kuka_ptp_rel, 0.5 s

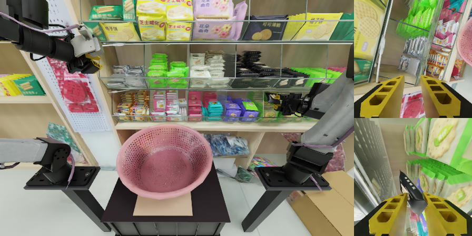R joints -37 81 22 40 -39 79, 341 -520 142, 96 8 -25, -25 -1 -97, 27. L joints -22 46 64 -43 3 62, 244 294 347, 82 -38 -42, -54 -30 -79, 29. Camera -251 -1 428, 83 0 -55, 0 -100 0

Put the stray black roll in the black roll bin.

R: PTP_REL {A1 -9.48, A2 -16.26, A3 -3.70, A4 -20.20, A5 -7.49, A6 -7.84}
R: GRIP(24.6)
L: GRIP(28.4)
